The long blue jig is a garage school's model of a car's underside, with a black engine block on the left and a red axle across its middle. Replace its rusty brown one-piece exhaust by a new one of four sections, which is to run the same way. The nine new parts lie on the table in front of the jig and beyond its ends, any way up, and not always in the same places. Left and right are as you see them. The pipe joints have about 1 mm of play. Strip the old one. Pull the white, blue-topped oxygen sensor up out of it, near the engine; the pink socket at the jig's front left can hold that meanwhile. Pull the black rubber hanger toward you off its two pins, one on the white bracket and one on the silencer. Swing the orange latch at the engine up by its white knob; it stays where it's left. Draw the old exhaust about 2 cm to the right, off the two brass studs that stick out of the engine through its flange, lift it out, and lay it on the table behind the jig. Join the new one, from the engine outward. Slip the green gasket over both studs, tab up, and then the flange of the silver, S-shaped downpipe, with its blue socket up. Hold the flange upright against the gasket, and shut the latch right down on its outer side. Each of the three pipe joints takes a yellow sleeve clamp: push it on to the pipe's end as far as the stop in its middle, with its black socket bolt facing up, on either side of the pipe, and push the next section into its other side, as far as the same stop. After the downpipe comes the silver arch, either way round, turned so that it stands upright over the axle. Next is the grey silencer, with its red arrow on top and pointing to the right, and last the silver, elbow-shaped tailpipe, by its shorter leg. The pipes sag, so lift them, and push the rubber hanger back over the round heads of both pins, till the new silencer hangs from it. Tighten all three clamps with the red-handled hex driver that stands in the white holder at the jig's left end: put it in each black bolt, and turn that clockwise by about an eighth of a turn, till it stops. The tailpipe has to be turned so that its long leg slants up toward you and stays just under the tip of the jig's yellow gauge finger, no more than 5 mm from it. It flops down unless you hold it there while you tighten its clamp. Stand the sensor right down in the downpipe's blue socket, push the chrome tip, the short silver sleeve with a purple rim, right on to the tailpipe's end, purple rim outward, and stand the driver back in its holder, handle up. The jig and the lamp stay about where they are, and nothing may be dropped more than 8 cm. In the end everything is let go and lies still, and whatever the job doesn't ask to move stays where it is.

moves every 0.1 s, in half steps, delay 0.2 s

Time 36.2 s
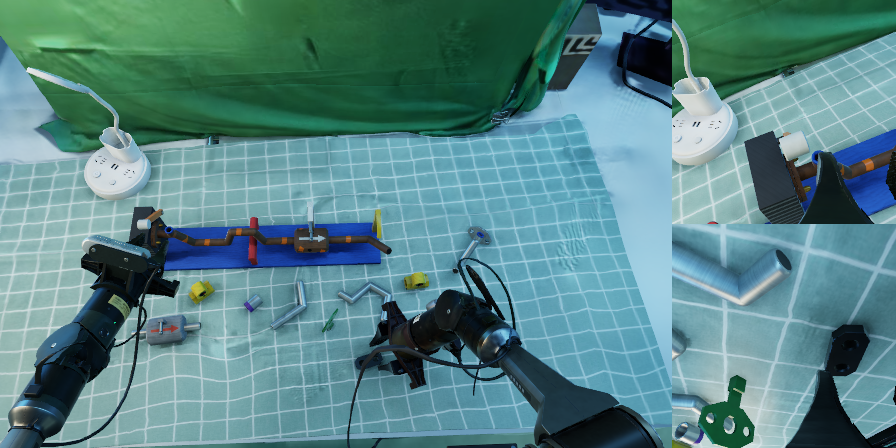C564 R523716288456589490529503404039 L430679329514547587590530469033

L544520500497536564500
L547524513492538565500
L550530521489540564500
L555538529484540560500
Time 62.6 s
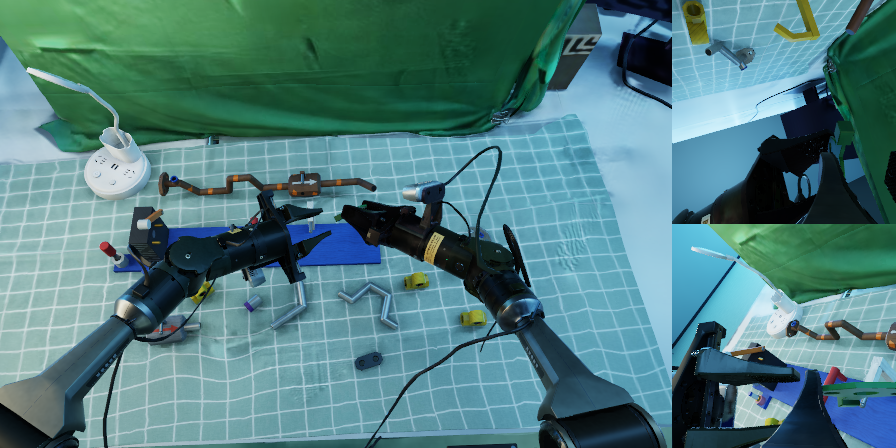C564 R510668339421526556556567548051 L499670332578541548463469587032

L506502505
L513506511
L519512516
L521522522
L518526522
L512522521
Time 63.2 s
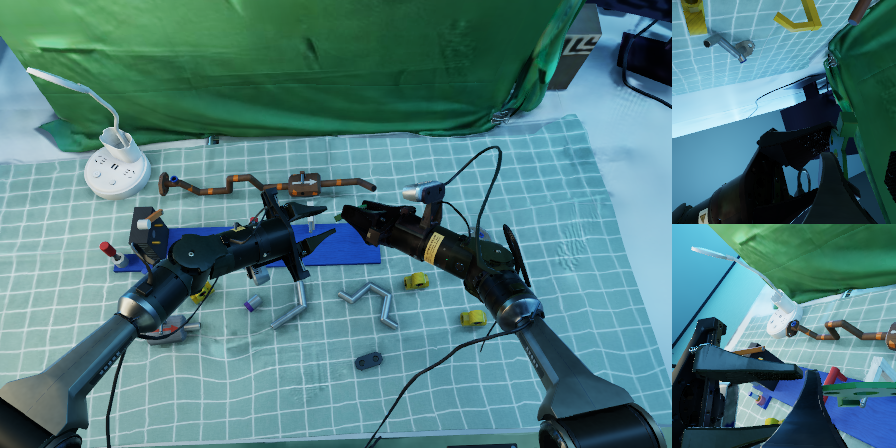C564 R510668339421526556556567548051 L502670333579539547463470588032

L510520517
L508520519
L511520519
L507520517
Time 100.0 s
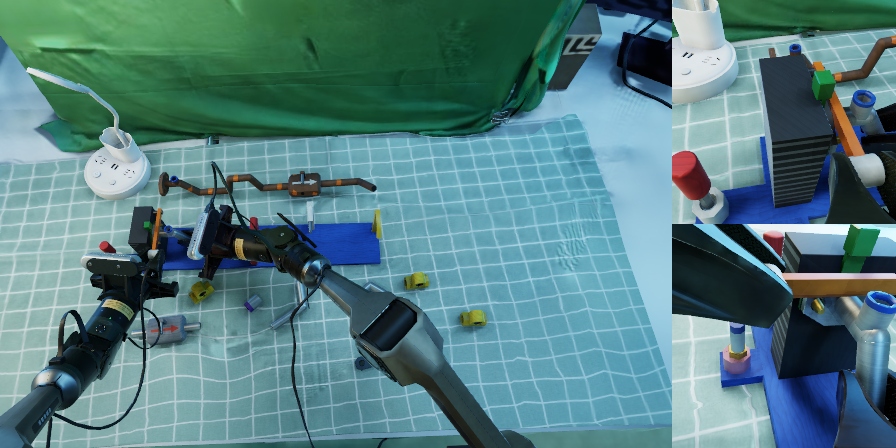C564 R428710344410535524522488597015 L421699332512547587599500487020

R502500503500502500507
R502500503
R502500503
R502498503
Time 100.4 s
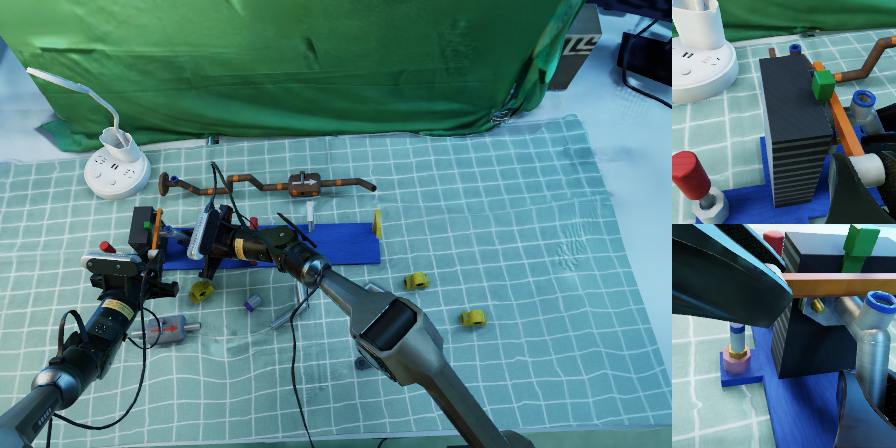C564 R428710344410535524522488597015 L421699332512547587599500487020

R502498503
R502498503500500500514
R502498503500500500514
R505500504500500500509
R507500507
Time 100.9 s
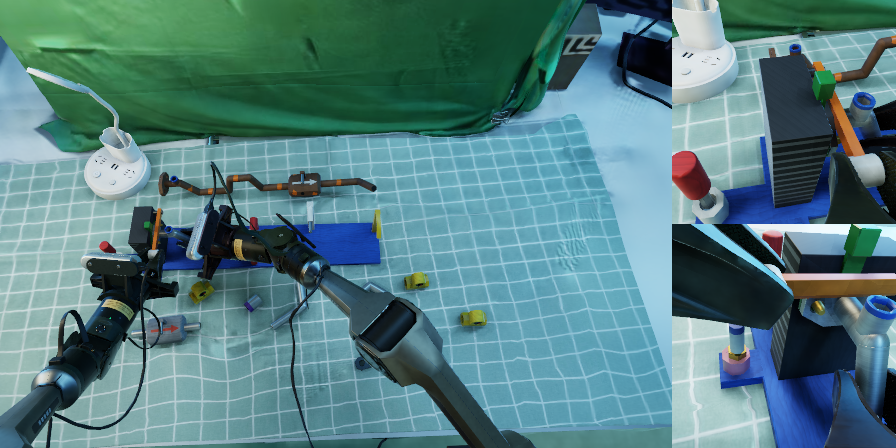C564 R428710344410535525522488597027 L421699332512547587599500487020

R506502505
R505502504
R512498499 L500500500500500500515
R519494496 L500500500500500500515
R536488492 L498496494500500500511
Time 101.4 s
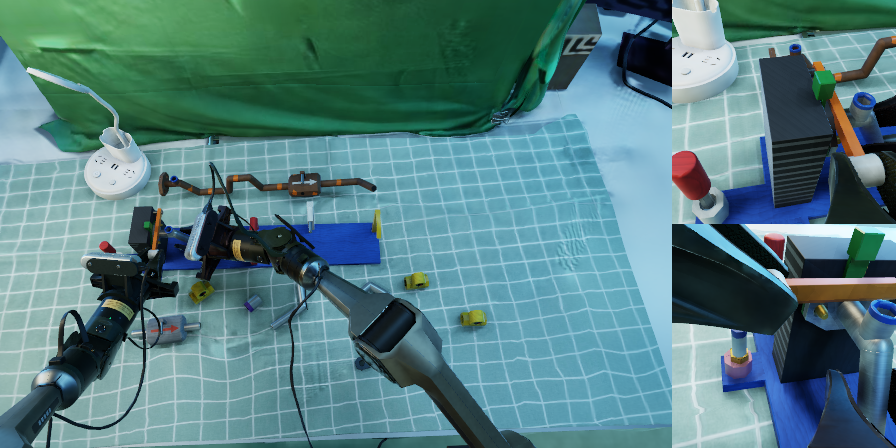C564 R428710344410535525522489597028 L421699332512548587599499487023

R548478488 L493484487
R561468488500502500500 L495474476504500502500
R568462488499504498500 L497464465
R579456490495512496500 L517460466506506505500
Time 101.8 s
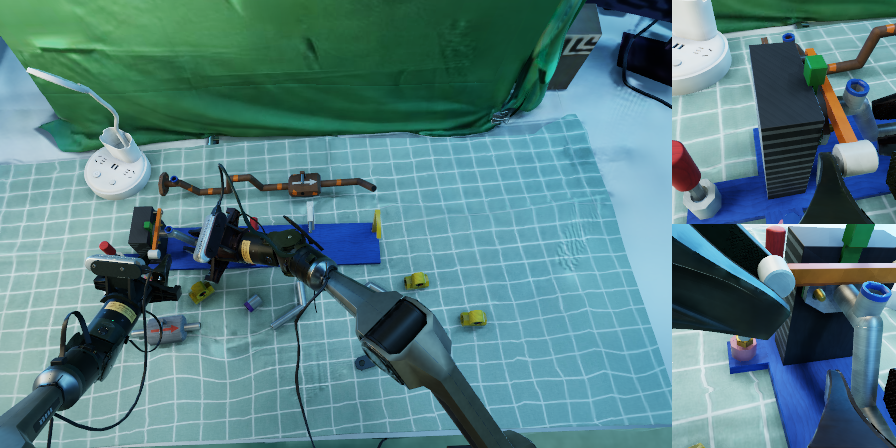C564 R434709342411537525523490597028 L422700330514549586599500484033

R588454489493516493500 L538462470506512508500
R605452489491524491500 L572466477505522511500
R622452491490532490500 L593470482506528515500
R639454491489538491500 L613472483503534518500
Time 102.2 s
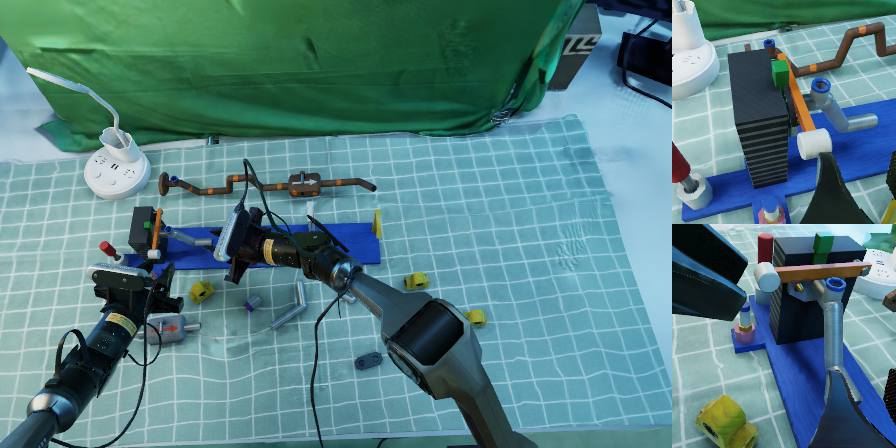C564 R450700339415542532532493594028 L431697324521549584596505474034

R651454490489542491500 L624472485503538518500
R658458490489544491500 L637470485502542516500
R662460489490546493500 L644472485500544517500
R664464488491550494500 L650482483494544516500
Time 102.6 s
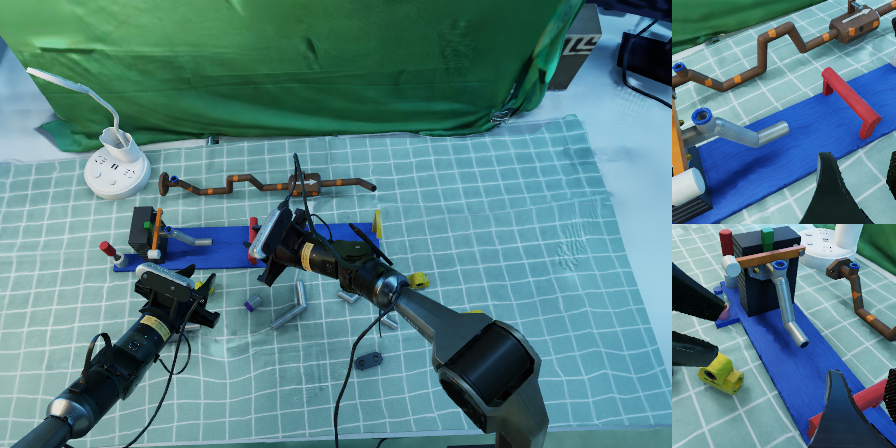C564 R474691337426548547552495585028 L454695321536553577586514450034

R666470487492550496500 L652490482492542516500
R666474487493552497500 L654496481489540513500
R667478486493554500500 L654498481488540511500
R669484485494556502500 L654500481489540508500
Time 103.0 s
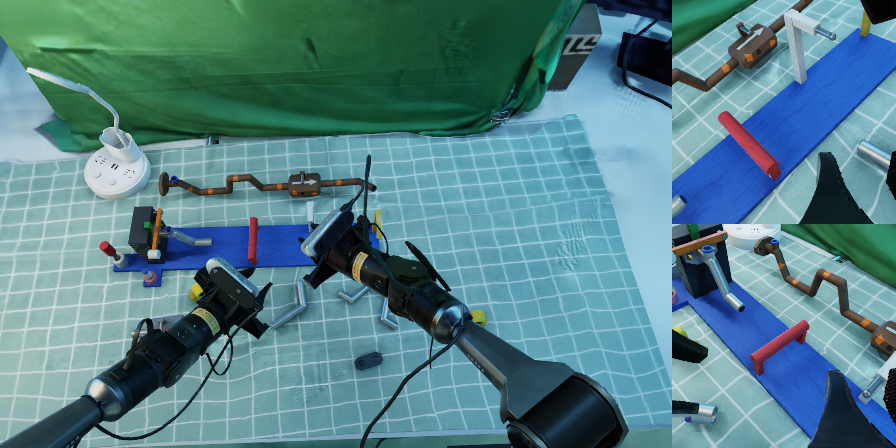C564 R497685335440550562571497571028 L478695318548560564570518431034

R669488482494556502500 L654502481487540507500
R669492482494558502500 L654506481487542502500
R669498482495560503500 L657508478486544498500
R671502481494564505500 L660510479487544492505
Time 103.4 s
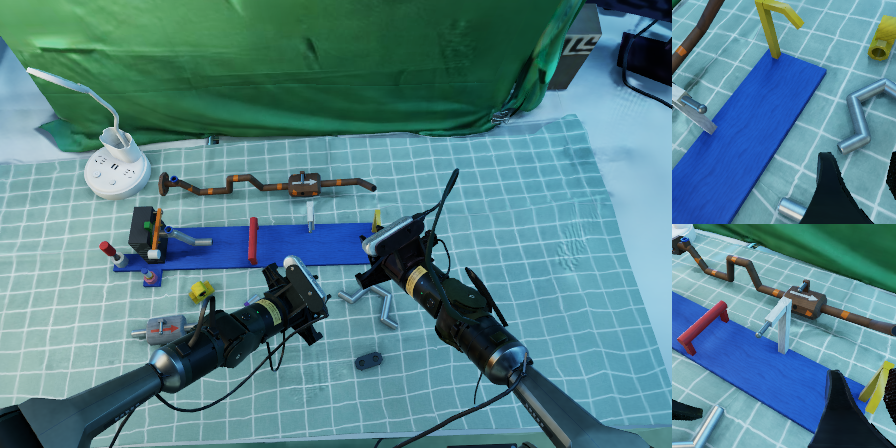C564 R525680333461551577589499546028 L504698314557568547550516415034

R672506480492566503500 L659510477487542489505
R673512477491568504500 L651510478491542484500
R672516475489570505500 L649510477490540480500
R669522475485568503500 L635508479494538477500
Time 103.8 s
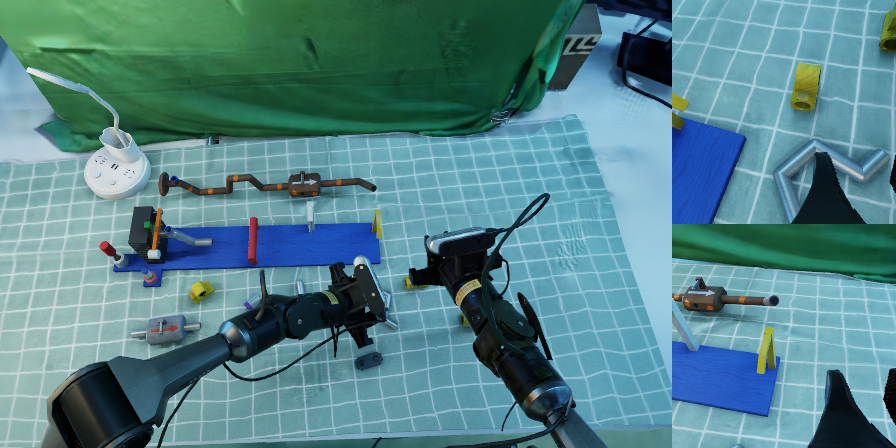C564 R553679330490552585599503510028 L530704311567569526529508404038

R666526474484568504500 L625504482495534476500
R661528473482568506500 L607498485498530477500
R655526475481566504500 L594494487500526476500
R638528480481560504500 L573490489501520477500
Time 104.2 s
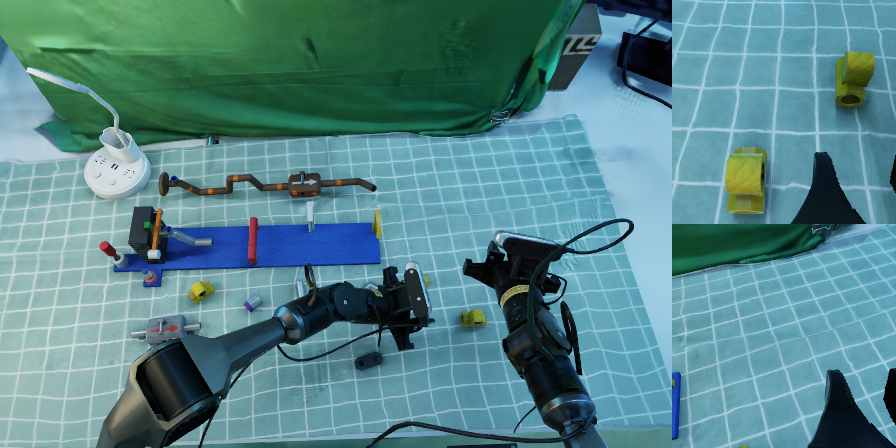C564 R583682326524559577594506466028 L553712308578562509509502400038

R625530482482556506500 L560486491500516480500
R606530483484548504500 L545480495500512483500
R593528485486542505500 L535476497501510484500
R573526489488532504500 L526472499501506487500
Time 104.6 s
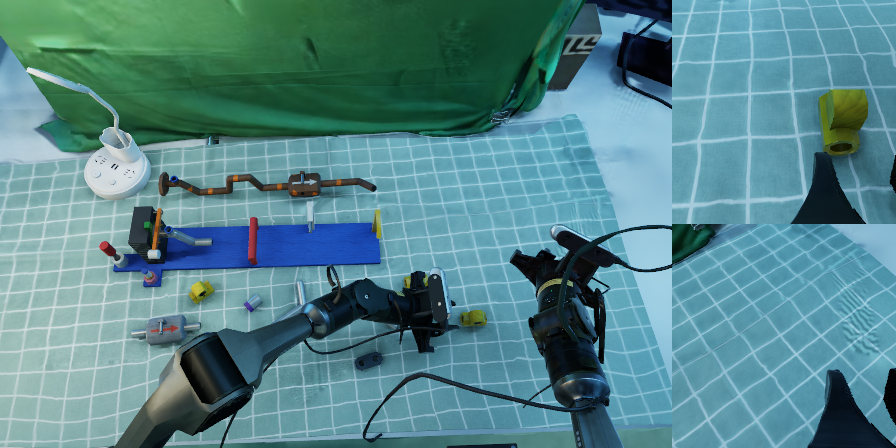C564 R601686323542565563581505441028 L561715307582557502502502400038

R560522491488526504500 L520470500501506487500
R544520493490518503500 L513468501500504490500
R536518492491516501500 L510466500499502491500
R525516494494510502500 L507466503500502493500
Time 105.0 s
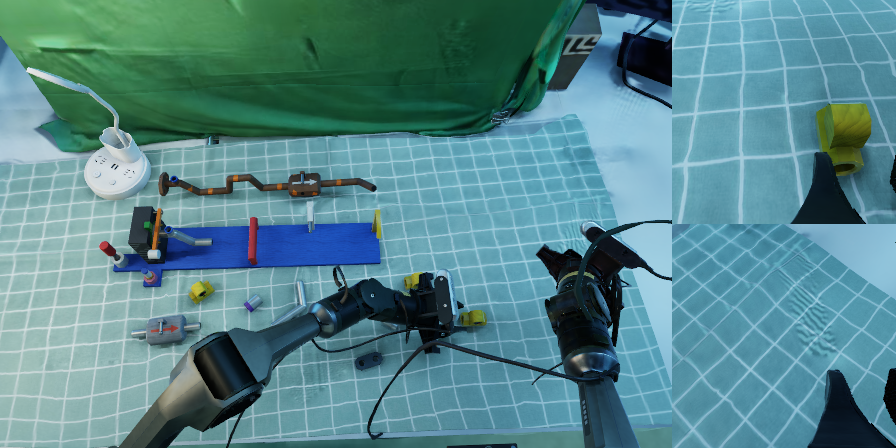C564 R611688322549569553571503429028 L564716306584555500499502400038

R521514495494508502500 L507466503500502493500
R515510497494506499500 L506468501500502493500
R509508499 L504470502500502493500
R508508497 L502474503500500493500
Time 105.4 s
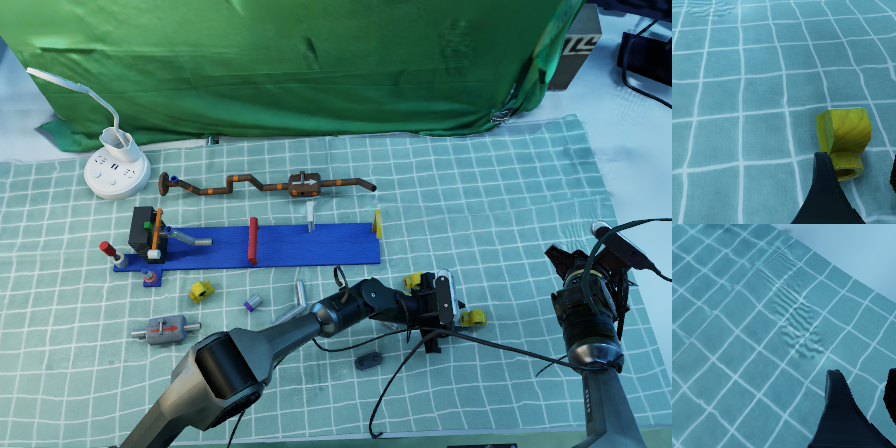C564 R614690322551571549567503426028 L565715306584554500498502400038

R506506498 L502476503
R506506501 L501480504
R504504499 L498486504
L498492504
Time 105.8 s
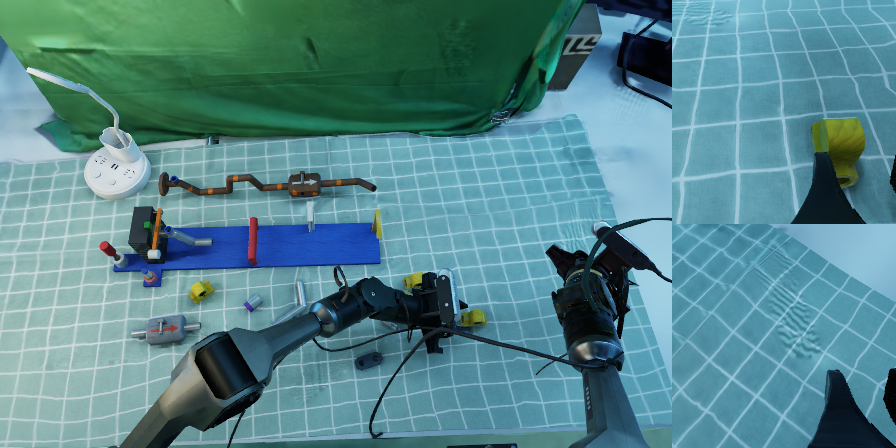C564 R615690321552571548567502425028 L565713306586552499498502400038

L498498504
L497502502
hold
hold
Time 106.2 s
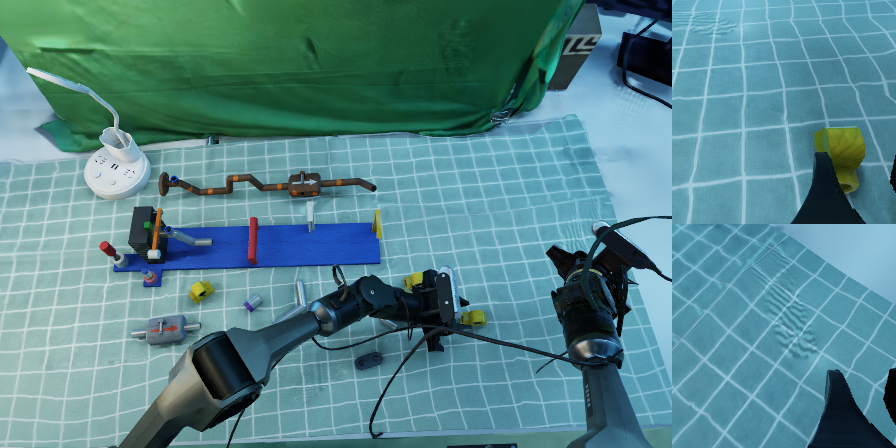C564 R615690321552571547567501425028 L565712307586551500499502400038

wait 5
L507506500
L514510502498498501500
L527516503498496501500
L537528500497494502500
L538534498495494503500
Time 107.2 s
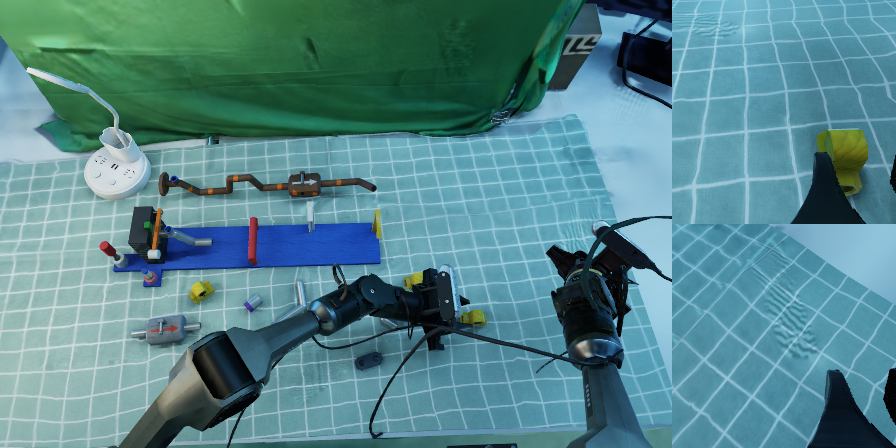C564 R615690321552571547567501425028 L567712307586550501500502400038

L533534498498494504500
L524526500
L518520502
L511516502501496502493
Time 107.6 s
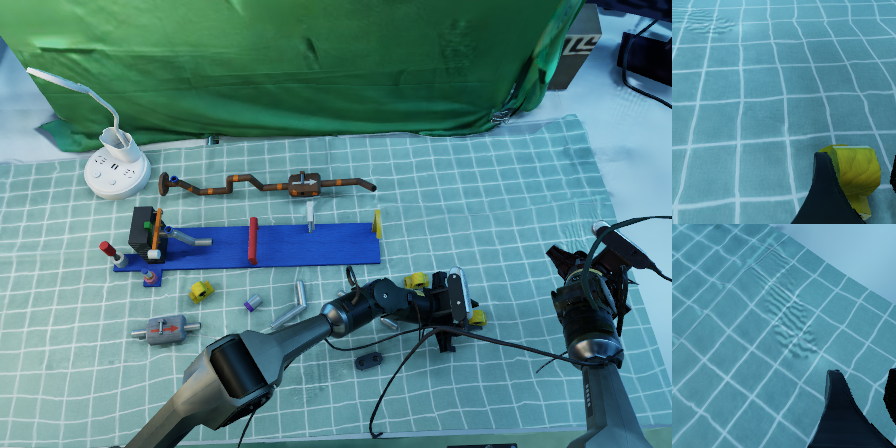C564 R615690321552571547567501425028 L571715306586551500500500400038

L507514503500498500493
L507512503
L506512501
L504512502
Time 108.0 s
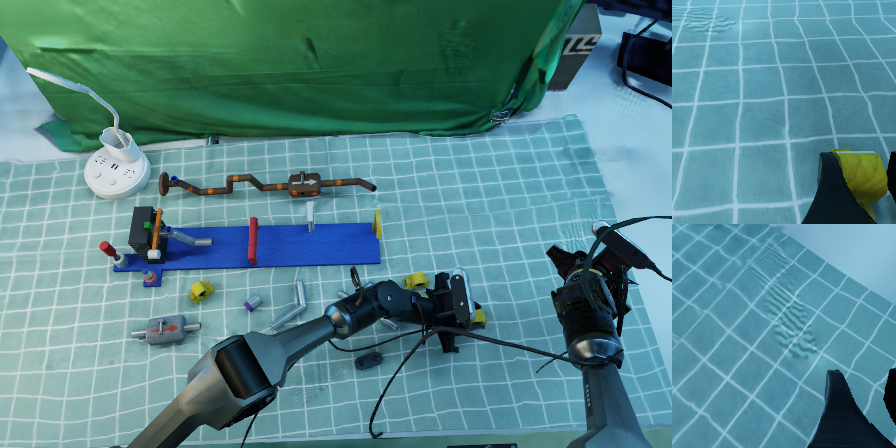C564 R615690321552571547567501425028 L572716307586551501501500400032

L504510502
L504508502501498502495
L504506502501498502495
hold
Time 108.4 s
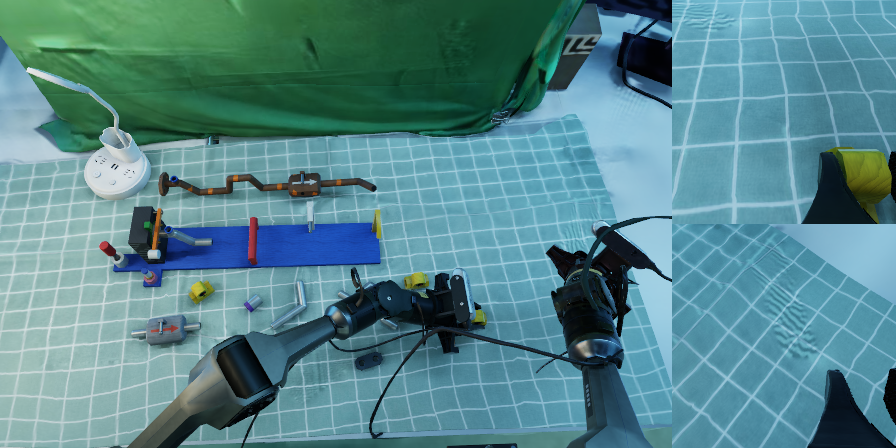C564 R615690321552571547567501425028 L572717307586551501501500400030

hold
hold
hold
L500500500500500500482
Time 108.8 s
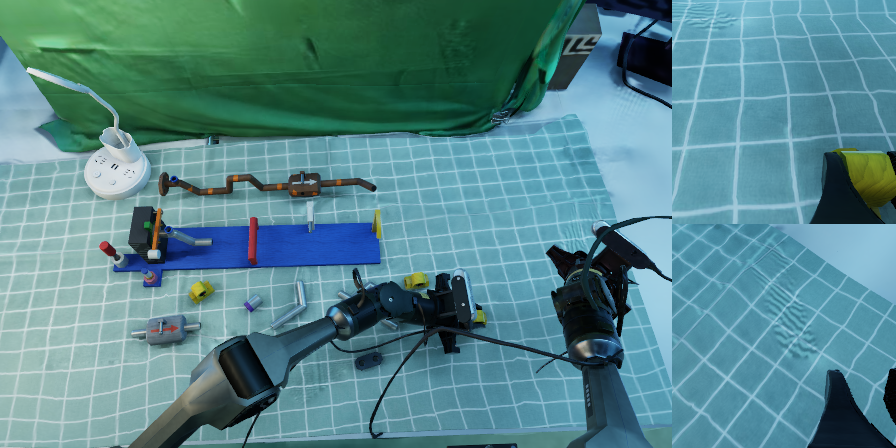C564 R615690321552571547567501425028 L573717307586552502502500400028

L500500500500500500482
L500500500500500500489
L500500500500500500489
L500500500500500500489
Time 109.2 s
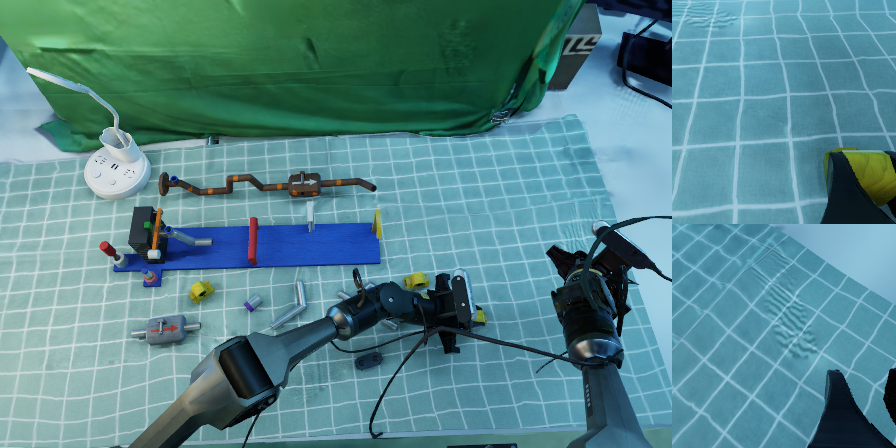C564 R615690321552571547567501425028 L573717307586552502502500400022

L499482498
L499466498
L499454498
L499442498
L500446497
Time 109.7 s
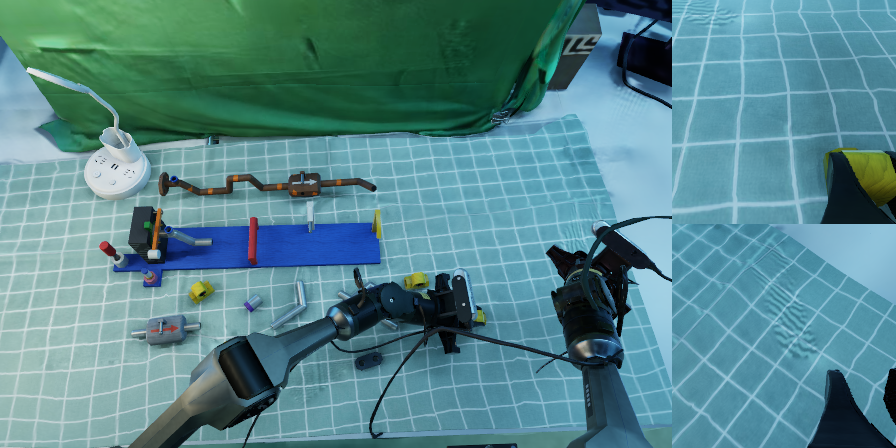C564 R615690321552571547567501425028 L572716307585553502503500400022

L502458496
L501472494
L501480494
L501480494
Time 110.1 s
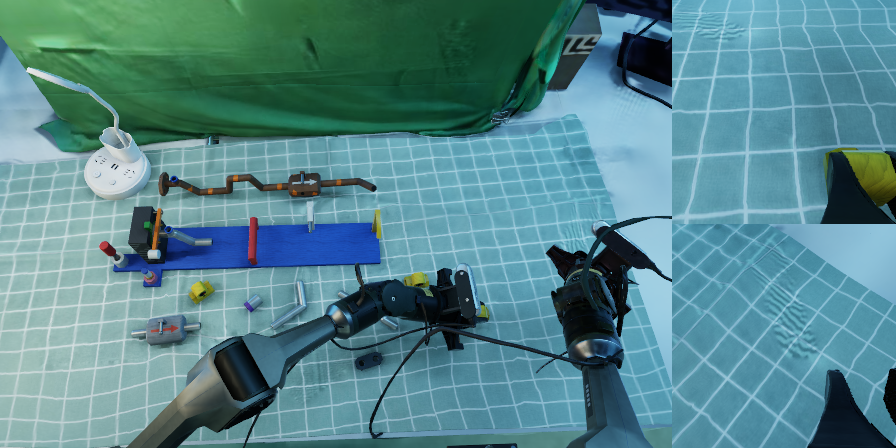C564 R615690321552571547567501425028 L573712308585553503504501400022

L501480494
L499482496
L500486497
L500492500
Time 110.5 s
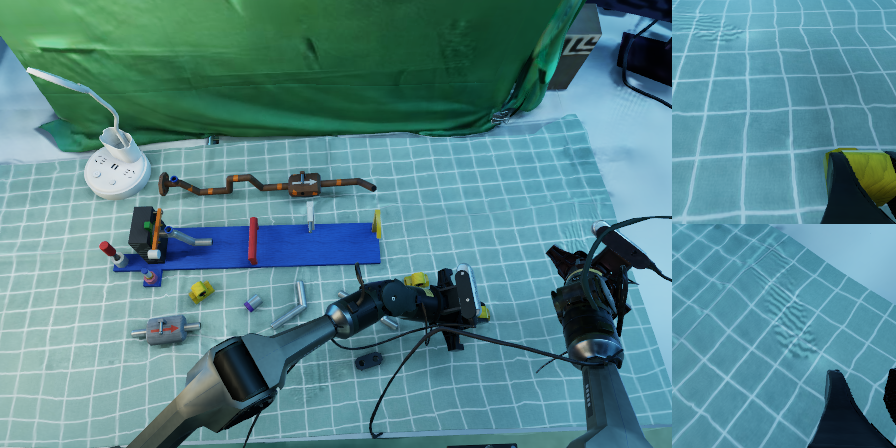C564 R615690321552571547567501425028 L573710307585552502503500400022

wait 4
R485498503504492502500 L491496509492496499490
R467494506508484501500 L482490516485492496490
R432488512517466500500 L458476530467482495490
R403480516527450500500 L437464545451474491490
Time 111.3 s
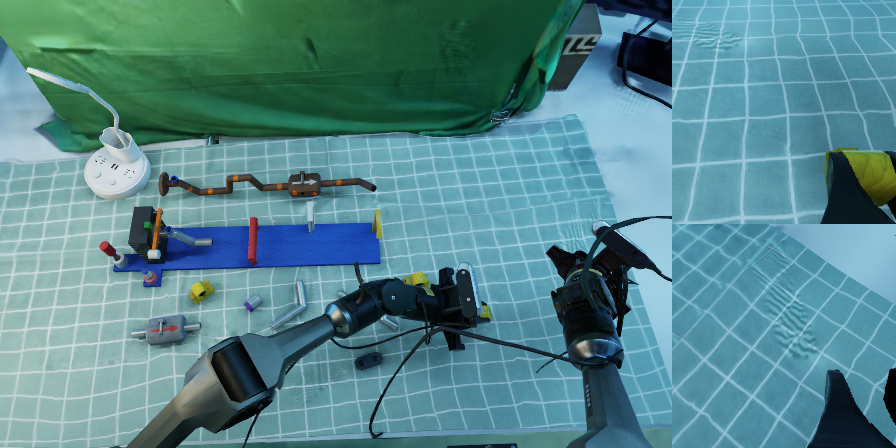C564 R614690321551571548568502426028 L572708307586551501503498400022

R379474520534440500500 L424454555442468488490
R368470521537434500500 L417450559436464487490
R360468522538432502500 L417450559433464486490
R355466521537430503500 L418450554433464486490
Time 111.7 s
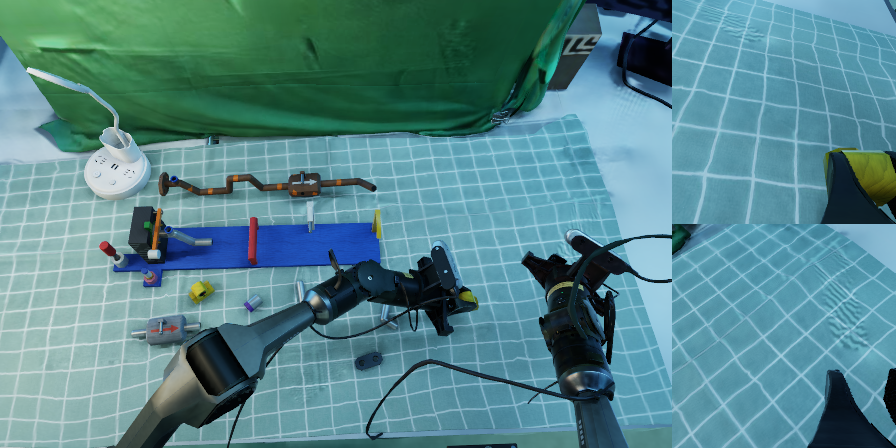C564 R597688324534562571585512449028 L561701315588547502518471406022

R351464519535430507510 L419452551431466486490
R347462516531428509510 L417452549431466486490
R343462514529428513512 L416452551431466486490
R342464510528428515508 L417452552433466486490
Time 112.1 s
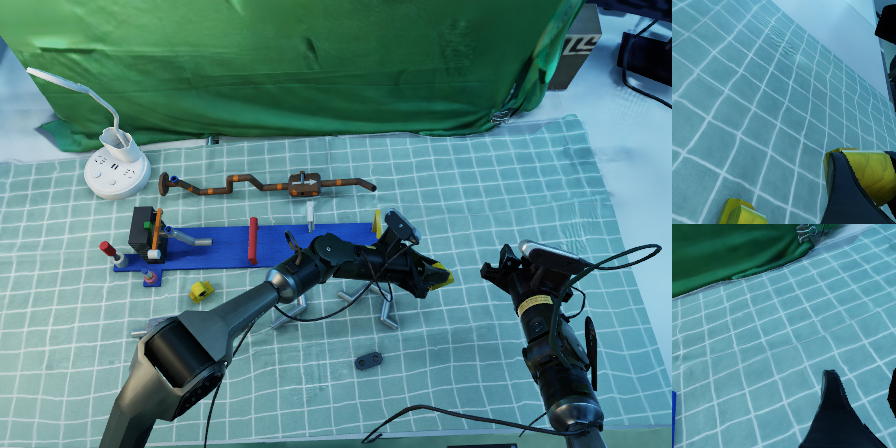C564 R575683328502548588597521487037 L548692324591541505532438428022

R347466509524430517511 L417454552433466486490
R353472507521430519507 L416454551432466487490
R365472508518436519509 L417456549433468486490
R374466507520440518506 L421456547433468486490
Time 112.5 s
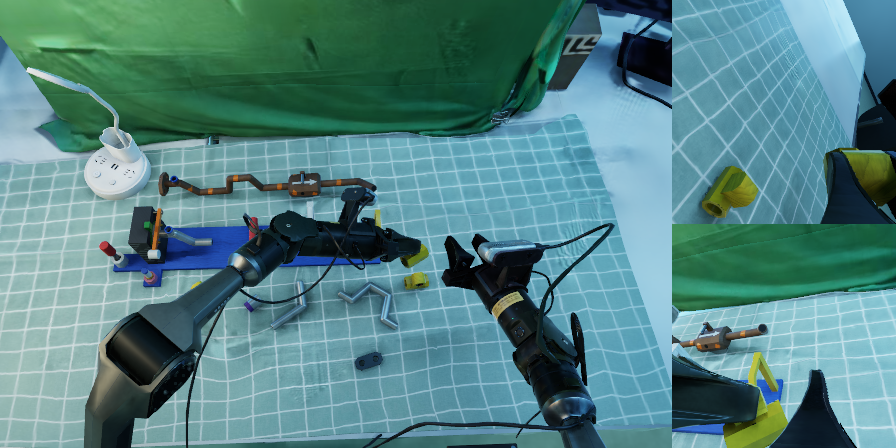C564 R550678331464535587592529526050 L534683333593536510537415462022

R395468504519450516507 L429464541443472489490
R411470503516456516500 L437470535447474491490
R431476500514466512500 L449480529458480493490
R446478500510472510500 L460484524467486495490
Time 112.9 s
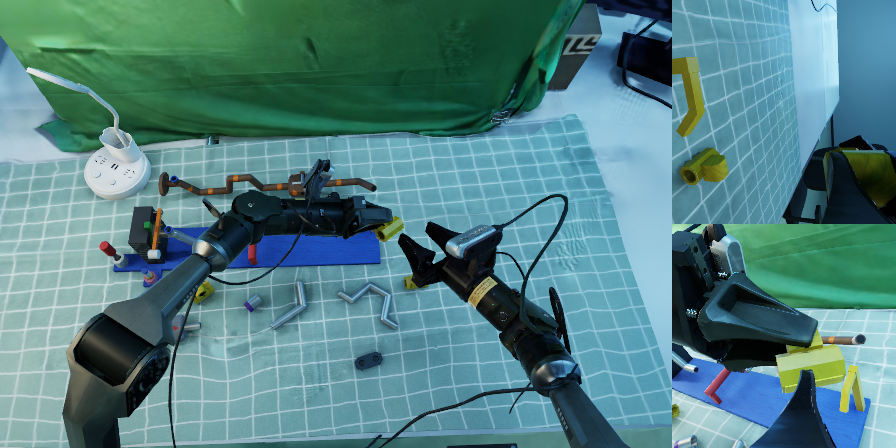C564 R532675332438524575577534554059 L523675340593533516533406499022

R463482500507482507500 L473488517478490496490
R474486499506486505500 L481492511486494498490
R485488496505492504500 L489496505494498499490
R489490495505494504500 L492500503
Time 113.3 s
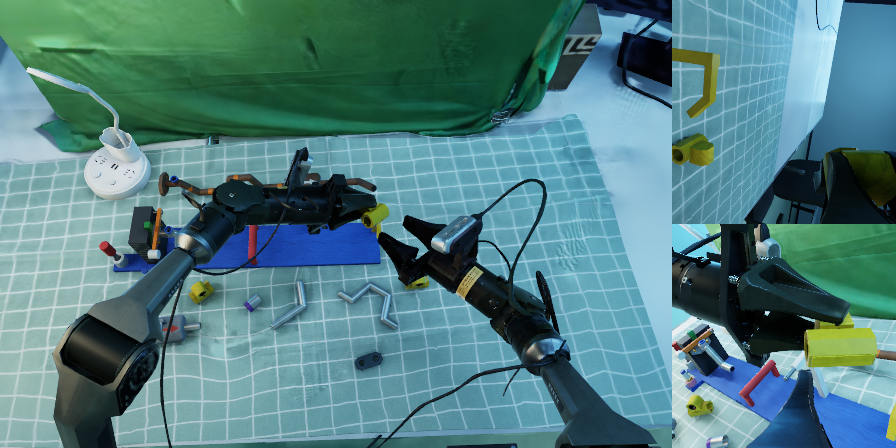C564 R526673333429520568570535563059 L518673343593533518530406515022

R492490496505496504500 L494500502
R495490496505496504500 L495502503
R495490496 L495502503
R495490496 L495500503
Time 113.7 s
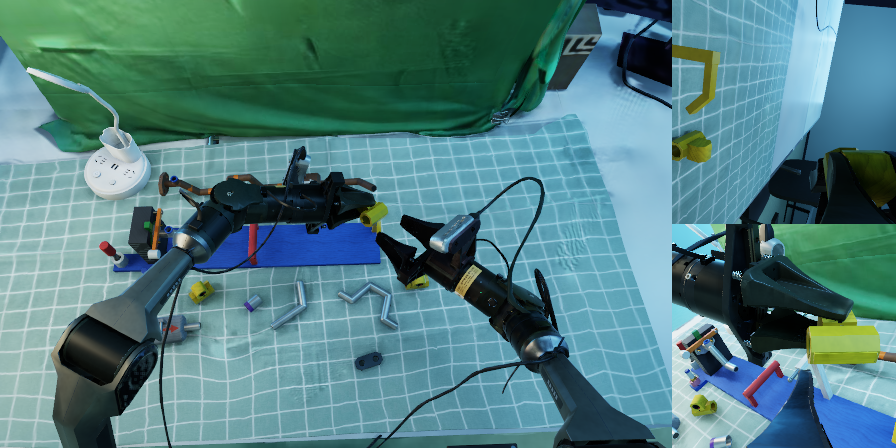C564 R525673333428519567569535564059 L518673343593532518530406516022

R496492498 L495502503
R497496500 L497502502
hold
hold
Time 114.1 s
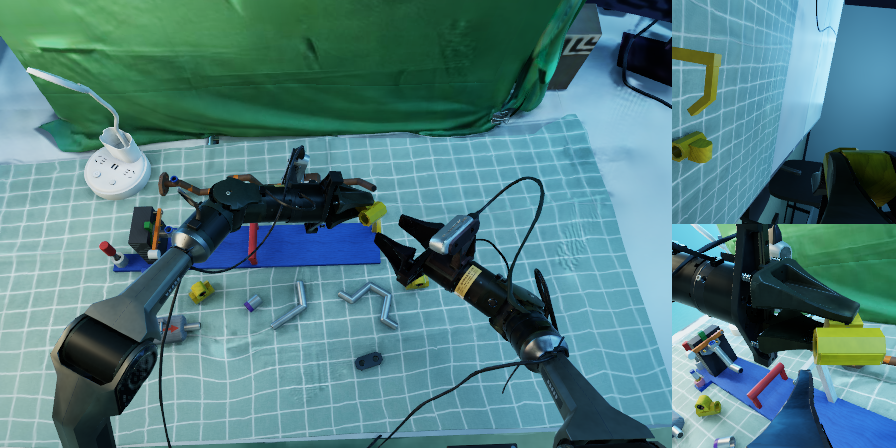C564 R524672332427517566568534565059 L517673343593532518530406516022

hold
hold
hold
R496502505
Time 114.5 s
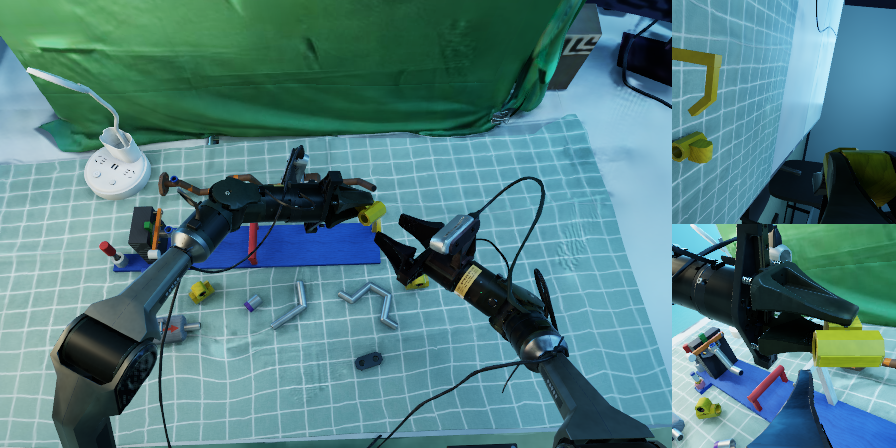C564 R524672333427517567568534565059 L517673343593532518530406516022

R491502511
R484500519
R482498523
R485500523
R491502519
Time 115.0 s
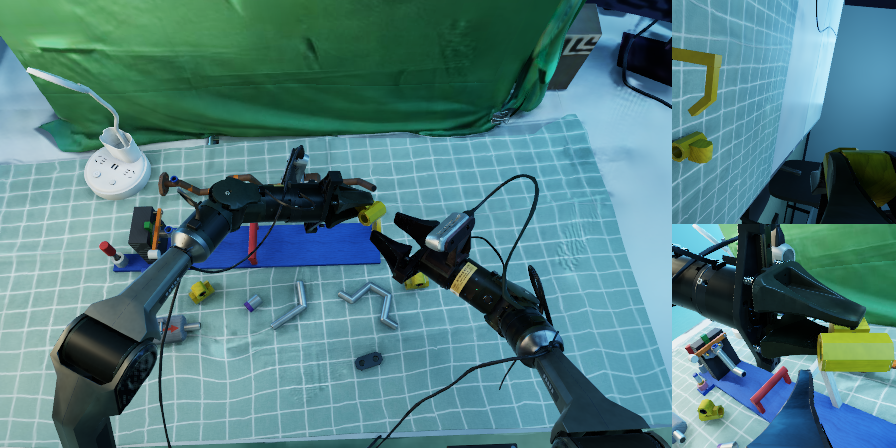C564 R522672334426516565566535566059 L517673343593532518530406516022

R494504516
R494502516
R493504517500502497500
R496502515
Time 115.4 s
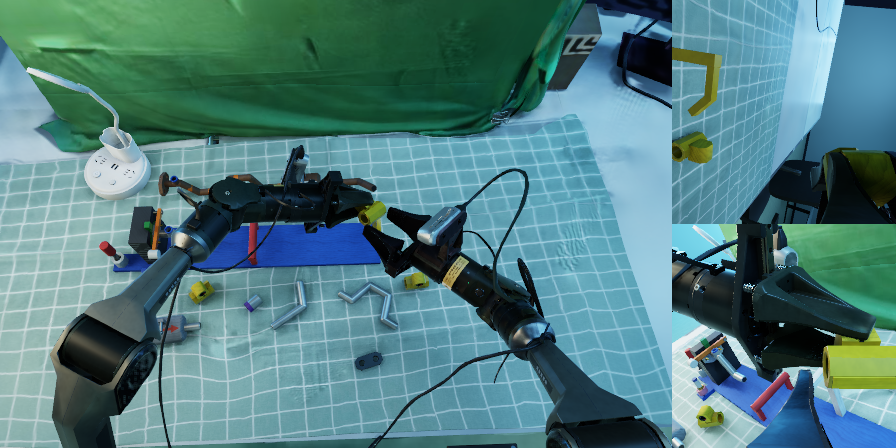C564 R519672336426516565566535566059 L517673343593532518530406516022

R498504514
R497502512
R500502510500504497494
R501502509500504497494
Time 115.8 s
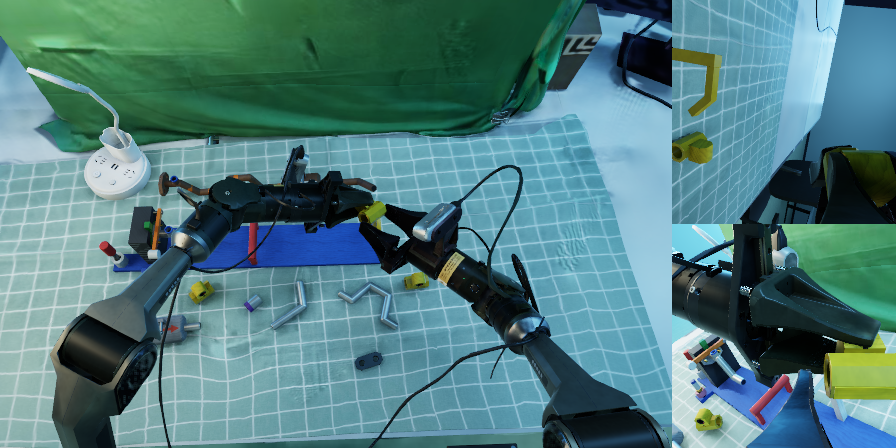C564 R518672338426516565566535566059 L517673343593532518530406516022

R505502506
R505502506
R503502505
R503502505
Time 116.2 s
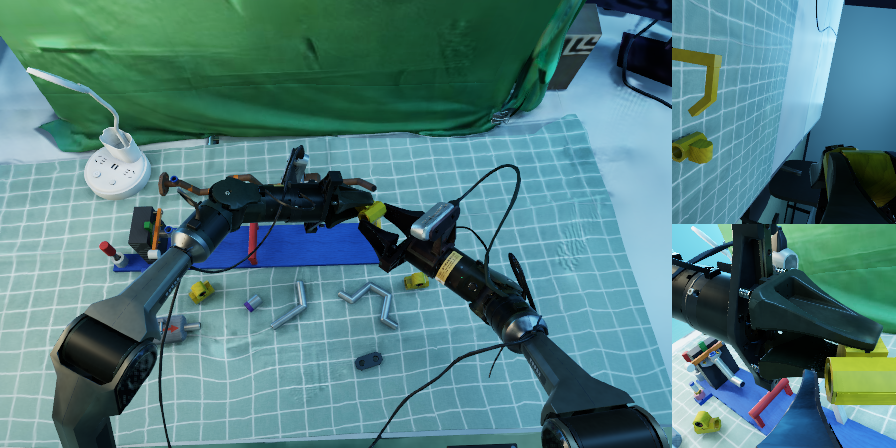C564 R518672338426516566566535566054 L517673343593532518530406516022

R503502505500502497495
R502500503502502499495
hold
hold
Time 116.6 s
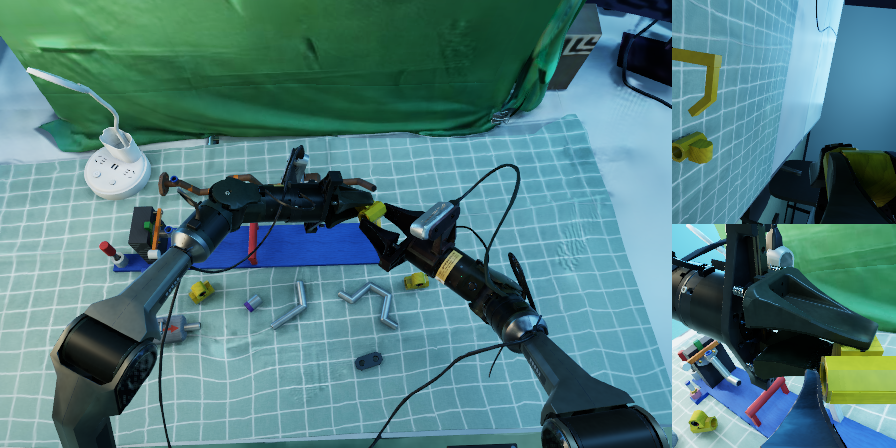C564 R518673339427517566568534566050 L517673343593532518530406516022

hold
hold
R499500498500500500481
R500500500500500500481
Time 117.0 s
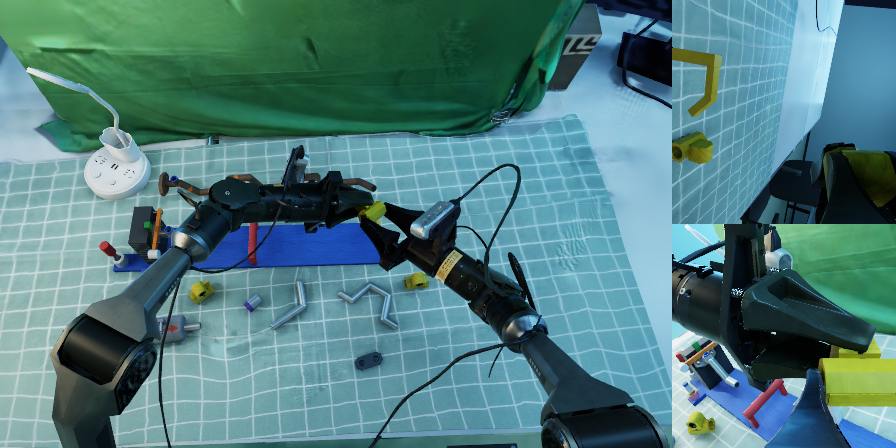C564 R518673339427516567568534565050 L517673343593532518530406516022

R500502500500500500488
R502502499500500500488
R500500500500500500488
R500502500
R499500498
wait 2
L500500500500500500515
L500500500500498500515
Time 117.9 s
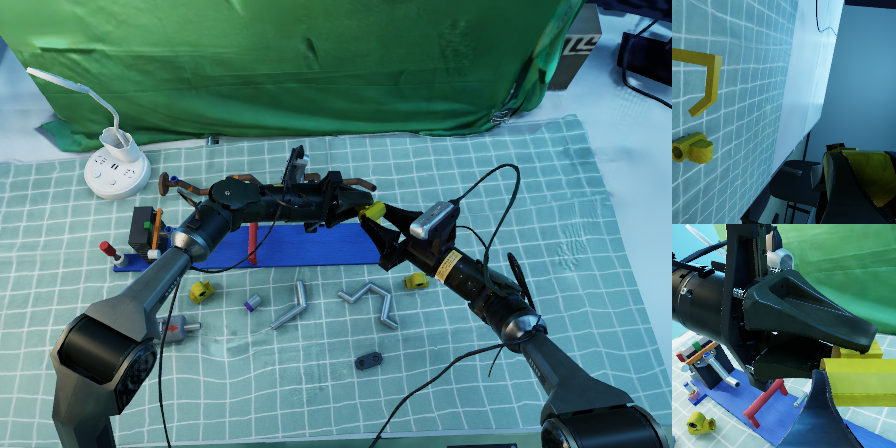C564 R518673339427516567568534566044 L517673343593532518530406516022

L500500500500500500511
hold
hold
hold
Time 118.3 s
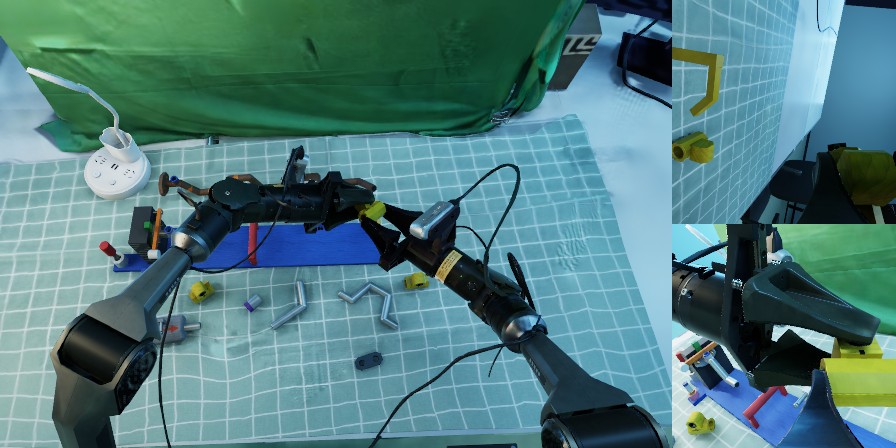C564 R518672339427516567568533566044 L517673343593533518530406516035

hold
L492494499
L482492496
L472490495
L468490493
L471490494
L474492494
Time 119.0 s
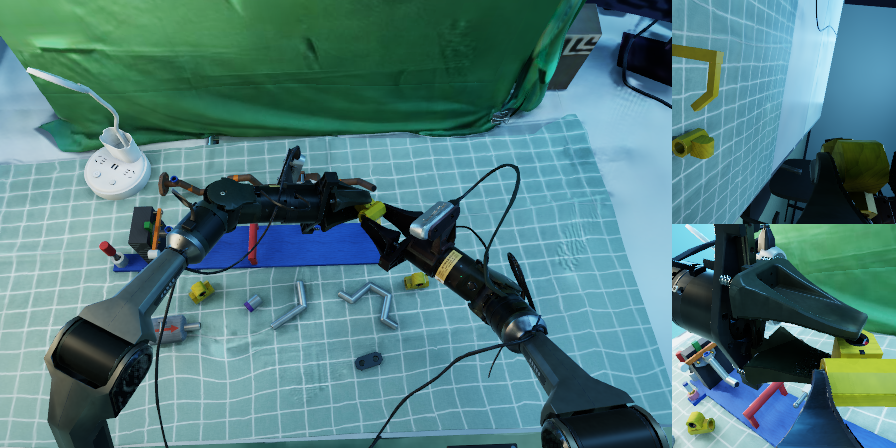C564 R518673339427516567568533566044 L513671343593533518530406516035

L479494495
L483496493
L482496496
L482496496
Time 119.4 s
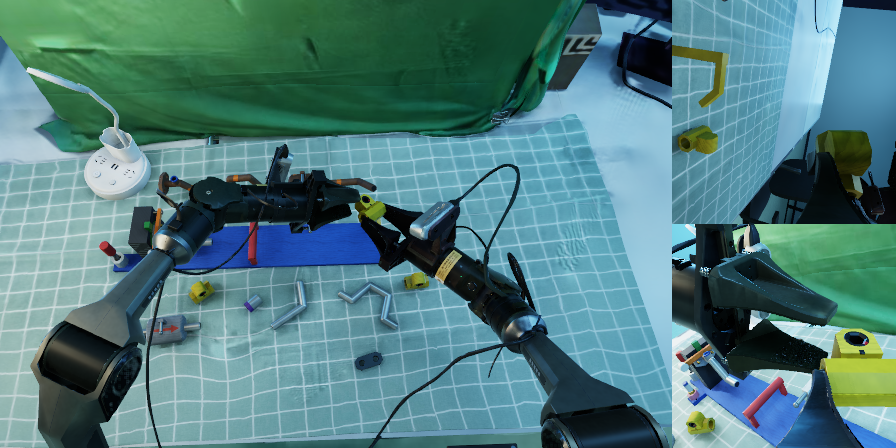C564 R518673339427516567568533566044 L510670342593532518530406516035

L485496496
L489498495
L493500497
L496500498
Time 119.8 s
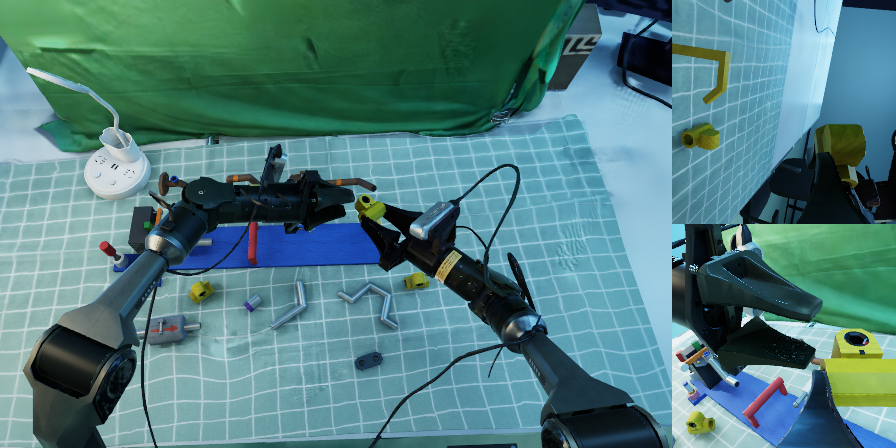C564 R518673339427516567568533566044 L508670342593532518530406516035

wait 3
L495502496505498506500
L494504495509498513500
L490508493523496525500
L487512492536494536500
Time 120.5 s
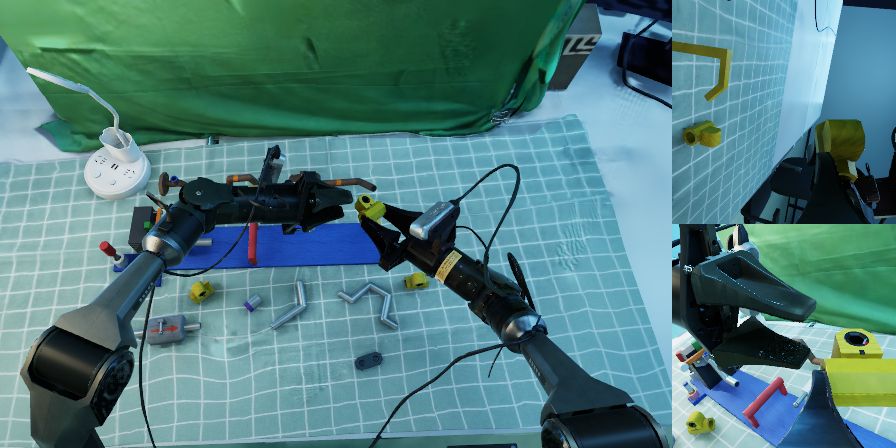C564 R518673339427516567568533566044 L507670341592535519533407513035

L483516487546494543500
L480516490553494546500
L477516489557496548500
L477516489557498548500
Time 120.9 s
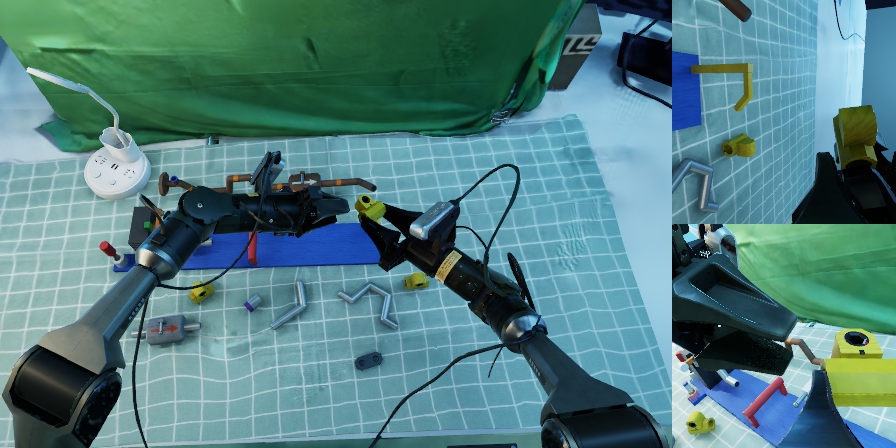C564 R518673339427516567568533566044 L504671337582549530554416492035

L477514489558500547500
L477512492560502546500
L477510492561506544500
L477508492562508542500
